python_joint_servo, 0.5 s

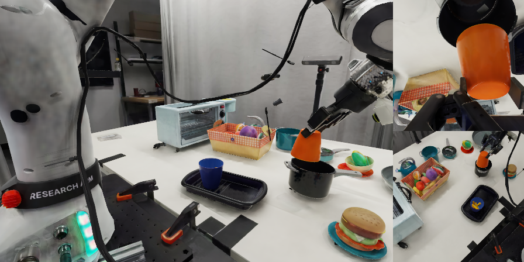R joints -20 36 -14 -94 42 101 -132, 573 -197 179, 2 63 -78, -99 14 9, 55. Camera -58 -401 351, 66 71 -26, 73 -69 -3
arm.servo_j([-0.350, 0.629, -0.249, -1.636, 0.733, 1.768, -2.303])
arm.gripper.move(0.055)

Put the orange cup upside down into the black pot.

arm.servo_j([-0.368, 0.639, -0.244, -1.624, 0.729, 1.794, -2.303])
arm.gripper.move(0.015)
